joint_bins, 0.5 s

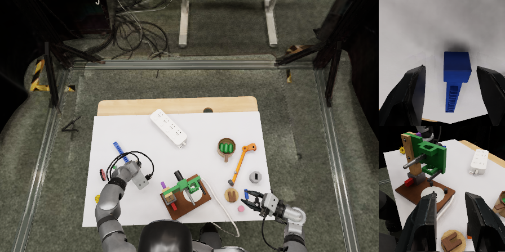R joints 6 -66 20 27 68 -41 78, 193 -239 219, 44 86 -24, 89 -45 0, 27. L joints -64 38 -80 54 45 -22 -37, 349 204 47, 26 15 -95, -57 82 -3, 50. Camera 65 -42 1196, 38 0 -92, -3 -100 -1

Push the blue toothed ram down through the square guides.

128 128 128 128 128 128 128 88 126 107 123 173 133 114 148 160
